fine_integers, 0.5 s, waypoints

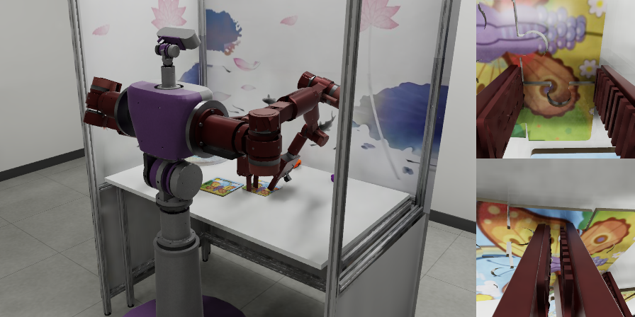R 528 -17 18, -24 40 -89, -96 -24 15, 4. L 482 48 16, 0 1 -100, -100 -5 0, 39. Camera -1027 -1152 845, 72 61 -34, 65 -76 0
52756,-1748,1840,-22553,18270,6635,442,48245,4848,1597,-22706,21612,158,3903

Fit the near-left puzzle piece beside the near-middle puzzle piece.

52756,-1754,1836,-22666,18234,6569,351,48247,4847,1622,-22635,21693,165,5403
